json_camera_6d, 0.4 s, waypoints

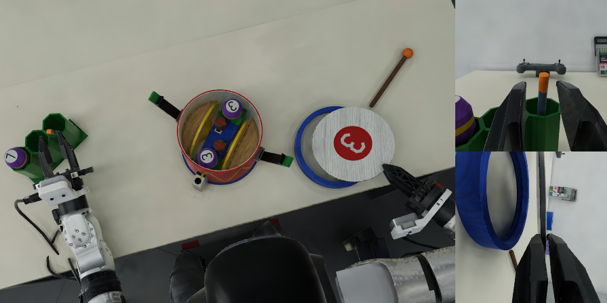R 291 32 862, -70 -61 37, -16 -38 -91, 4. L -306 -21 835, -29 -96 -4, 95 -29 6, 25. Camera 932, 0 -22 -98
{"right": {"position": [0.291, 0.032, 0.862], "rotation": [-0.700, 0.694, -0.170, -0.156, -0.381, -0.911], "gripper": 0.004}, "left": {"position": [-0.306, -0.021, 0.835], "rotation": [0.074, 0.019, -0.997, 0.954, -0.292, 0.065], "gripper": 0.025}}

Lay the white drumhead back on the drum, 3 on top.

{"right": {"position": [0.208, -0.038, 0.820], "rotation": [-0.490, 0.849, -0.198, -0.046, -0.252, -0.967], "gripper": 0.000}, "left": {"position": [-0.306, -0.021, 0.835], "rotation": [0.074, 0.019, -0.997, 0.955, -0.291, 0.065], "gripper": 0.026}}
